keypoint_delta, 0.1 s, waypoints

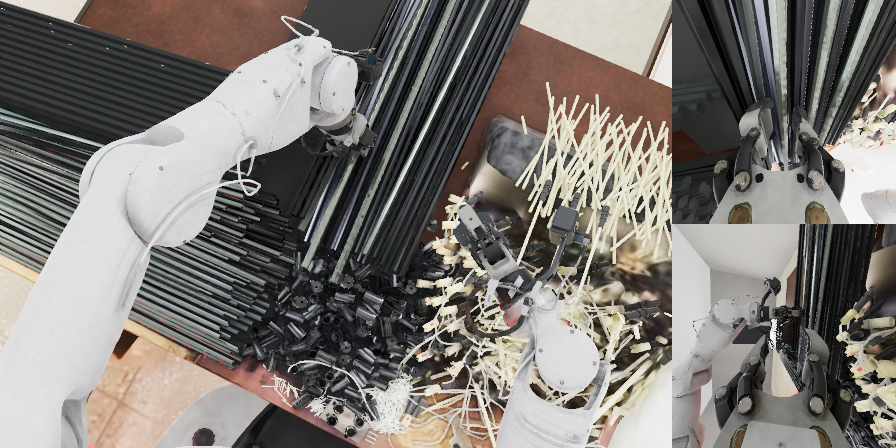R 191 953 248, -44 21 87, 32 94 -7, 44. L 35 1076 402, 27 96 -4, 88 -26 -40, 24. Camera 1216, 0 97 24, 100 0 0

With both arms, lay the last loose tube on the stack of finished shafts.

R500500500498496500502504500 L499500501503499499495501502
